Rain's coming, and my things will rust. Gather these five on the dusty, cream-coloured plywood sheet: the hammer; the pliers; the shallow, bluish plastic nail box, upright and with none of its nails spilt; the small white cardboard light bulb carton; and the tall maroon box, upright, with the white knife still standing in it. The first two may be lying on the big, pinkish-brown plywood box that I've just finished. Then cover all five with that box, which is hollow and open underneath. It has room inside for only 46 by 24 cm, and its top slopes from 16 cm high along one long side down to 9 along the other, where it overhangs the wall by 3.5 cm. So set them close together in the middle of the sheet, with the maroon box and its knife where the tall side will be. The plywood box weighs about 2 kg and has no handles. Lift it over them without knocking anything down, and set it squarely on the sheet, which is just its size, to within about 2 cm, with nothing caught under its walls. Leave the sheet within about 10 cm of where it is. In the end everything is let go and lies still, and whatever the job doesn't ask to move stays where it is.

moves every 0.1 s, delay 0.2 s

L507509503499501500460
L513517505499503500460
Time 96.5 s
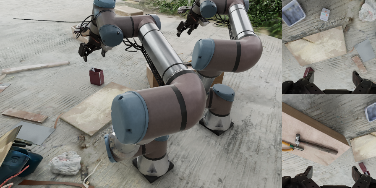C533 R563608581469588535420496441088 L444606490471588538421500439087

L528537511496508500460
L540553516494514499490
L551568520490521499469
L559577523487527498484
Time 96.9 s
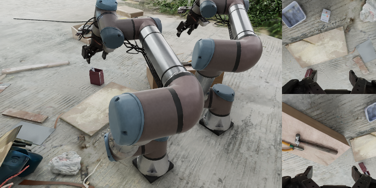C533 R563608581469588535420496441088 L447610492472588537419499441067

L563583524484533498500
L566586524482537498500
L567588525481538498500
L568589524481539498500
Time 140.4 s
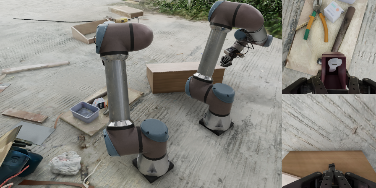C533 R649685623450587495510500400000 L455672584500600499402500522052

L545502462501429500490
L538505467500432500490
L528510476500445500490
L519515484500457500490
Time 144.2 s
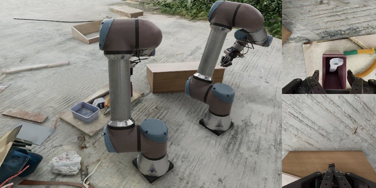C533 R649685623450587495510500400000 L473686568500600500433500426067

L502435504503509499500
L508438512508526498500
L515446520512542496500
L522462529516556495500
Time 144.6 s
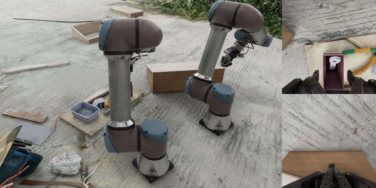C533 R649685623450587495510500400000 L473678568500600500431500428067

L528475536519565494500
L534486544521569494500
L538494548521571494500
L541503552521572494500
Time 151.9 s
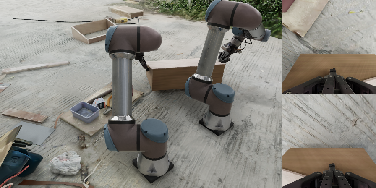C533 R642676623451587494513500401000 L513677604548587506487501599000

R465437495500495501500 L475436472501495499500
R463439495500495501500 L474439471501495499500
R459437494500494501500 L471436468500494499500
R461442494500494501500 L473442470500494499500
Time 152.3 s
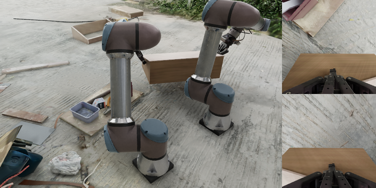C533 R635660622451587491517500401000 L507661598548587508483500598000

R464449494500495501500 L476449472500495499500
R473464496500496501500 L483463480501496499500
R481476497 L490476487
R487486498 L496485493
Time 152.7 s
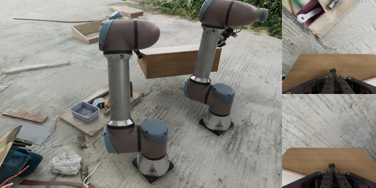C533 R627647621452587489522500402000 L500647591548587510478501597000

R491492499 L499491497
R493495499 L501494499
R494496500 L502496500
R495497500 L502496500
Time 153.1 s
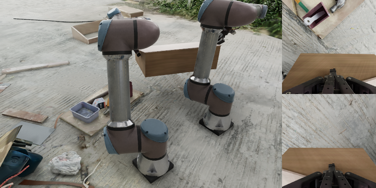C533 R625643621452587488523500403000 L498643588548587512476500597000

R495497500 L502496500
R495497499 L502496500
R495497499 L502496500
R495498499 L502496500
R495498499 L502497500
R490498499 L498497496
R485498498500499501500 L494497491500499499500
R485498498 L495497491
R482498498500498501500 L492496489
R480498497500497501500 L491496487500498499500
R477498497500497501500 L489496485501497499500
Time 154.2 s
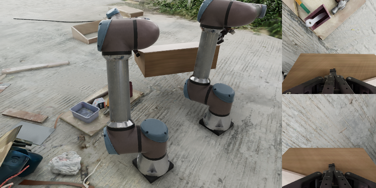C533 R623642620452587488524500403000 L497643587547587512475500597000

R475498496500496501500 L487497484501497499500
R477498497500497501500 L489497486501497499500
R477499496500497501500 L489497486501497499500
R476499496500497501500 L488497485501497499500
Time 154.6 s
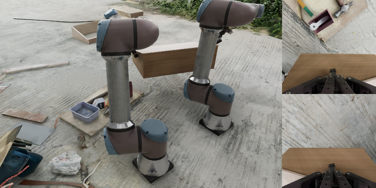C533 R619642620452587487526500404000 L494643583547587513473501596000

R475499496500497501500 L487496484501497499500
R474498496500497501500 L487496483501497499500
R473498496500496501500 L486496483501497499500
R473498496500496501500 L486496483501497499500
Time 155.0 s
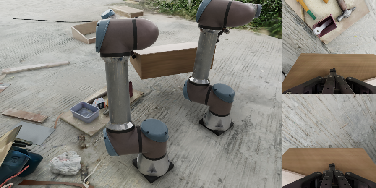C533 R614642619453587486529500404000 L490644579547587514470501595000

R475498496500496501500 L487497484501497499500
R475499496500497501500 L487497484501497499500
R474499496500497501500 L487497484501497499500
R474499496500497501500 L487497483501497499500
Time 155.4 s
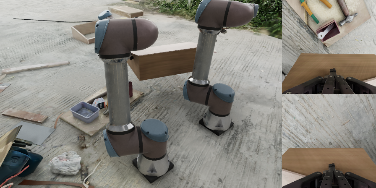C533 R609642619453587484532500405000 L486643575546587515468501595000

R473498495500496501500 L486496483501497499500
R473498495500496501500 L486496482501497499500
R473498495500496501500 L486496482501497499500
R475498496500497501500 L488496484501497499500
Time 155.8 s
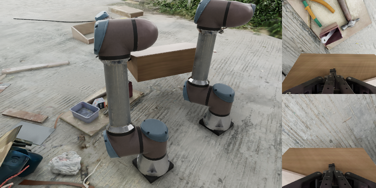C533 R604642618454587483534500406000 L483644571546587517465501594000

R475499496500497501500 L488497484501497499500
R474499495500497501500 L488497484501497499500
R473499495500497501500 L487497484501497499500
R472498495500496501500 L486497483501497499500
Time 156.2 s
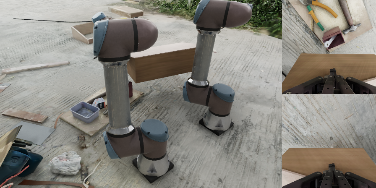C533 R599642617454587482537500407000 L479644567545587518462500593000

R472498495500496501500 L486497483501497499500
R472498495500496501500 L486497483501497499500
R475498495500497501500 L488496485501497499500
R475499495500497501500 L488496485501497499500
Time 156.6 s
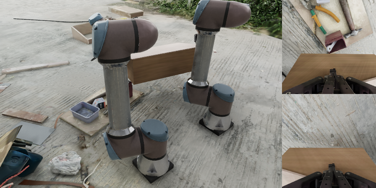C533 R594642616455587480540500408000 L475644562545587519460501591000

R474499495500497501500 L488496485501497499500
R473499495500496501500 L488497484501497499500
R472498495499496501500 L487497483501497499500
R471498494499496501500 L487497483501497499500
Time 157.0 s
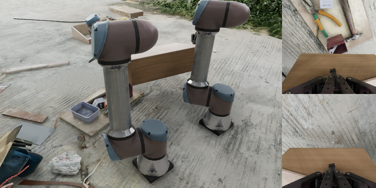C533 R589642616456587479542500409000 L471644558544587521457501590000

R471498494499496501500 L486497483501496499500
R475498495500497501500 L489496486501497499500
R474498495500497501500 L489496486501497499500
R474498495500497501500 L489496485501497499500
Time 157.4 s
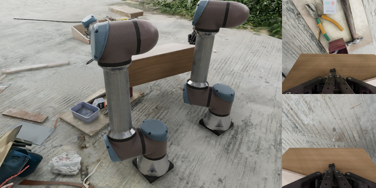C533 R583642615456587478545500411000 L468644554544587522454501589000

R473498495500497501500 L488497484501497499500
R472499494500496501500 L487497483501497499500
R471499494500496501500 L487497483501497499500
R471499494500496501500 L486497482501497499500
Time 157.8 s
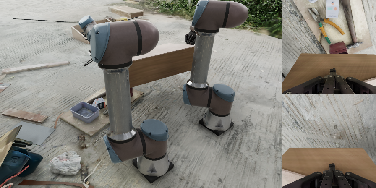C533 R578642614457587477548500412000 L464644550543587523452501588000

R475499494499497501500 L489497485501497499500
R475499494499497501500 L489497485501497499500
R475499494499497501500 L489497485501497499500
R473499494499497502500 L488497485501497499500
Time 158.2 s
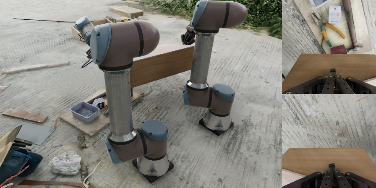C533 R572642613458587476550500414000 L461644546542587524449501586000

R472499495500496502500 L488497484501497499500
R471498495500496501500 L488497484501497499500
R471498495500496501500 L488497483501497499500
R474498495500497501500 L489497486501497499500
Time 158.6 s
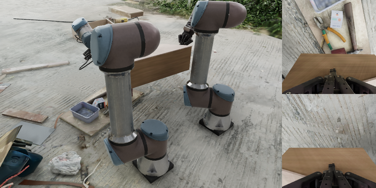C533 R567642612458587474553500415000 L457644542542587526447500585000

R474498495499497501500 L489497486501497499500
R474499495499497501500 L489497486501497499500
R473499495499496501500 L489497485501497499500
R472499494500496501500 L488497484501497499500
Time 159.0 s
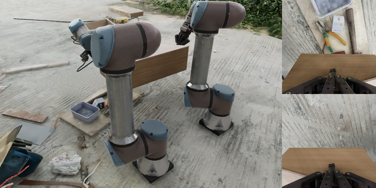C533 R562642611459587473555500416000 L454644538541587527444500583000

R472499494500496501500 L488497484501497499500
R471498494500496501500 L488497483501497499500
R474498495500497501500 L489497485501497499500
R474498495499497501500 L489497485501497499500
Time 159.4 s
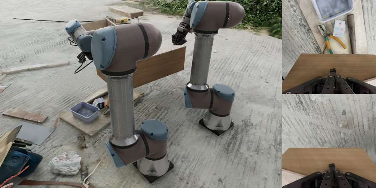C533 R556642610460587472558500418000 L451644534540587528442500582000

R474499495499497501500 L489498486501497499500
R473499494499497501500 L489498485501497499500
R472499494500496501500 L489498485501497499500
R471499494500496501500 L488497485501496499500
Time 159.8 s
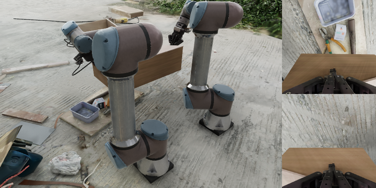C533 R551642610461587471560500420000 L447644530539587529440500580000

R471498494500496501500 L488497484501496499500
R473498494500497501500 L489497486501497499500
R473498494499497501500 L490497486501497499500
R473498494499497501500 L490497486501497499500
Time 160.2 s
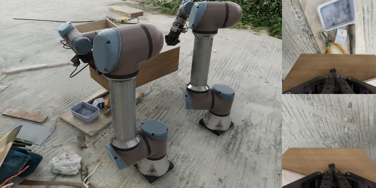C533 R545642609462587470562500422000 L444644526538587530437500578000

R472498493499497501500 L489497486501497499500
R472499493500496501500 L489497485501497499500
R471499493500496501500 L489497485501497499500
R471499493500496501500 L489497485501497499500
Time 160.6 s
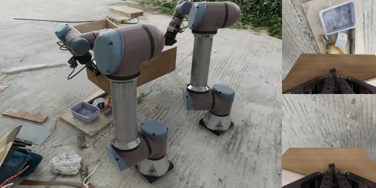C533 R540642608463587468564500423000 L441644522537587531435501576000

R472498493499496501500 L490498486501497499500
R473498493499497501500 L489498486501497499500
R472498493499497501500 L489498486501497499500
R472498493499497501500 L489497486501497499500
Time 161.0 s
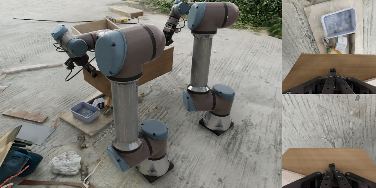C533 R534642607464587468567500425000 L438644518537587532433501574000

R472498493499496501500 L489497486501497499500
R472499493500496501500 L489497486501497499500
R472499493500496501500 L489497485501497499500
R472499493500496501500 L490497486501497499500
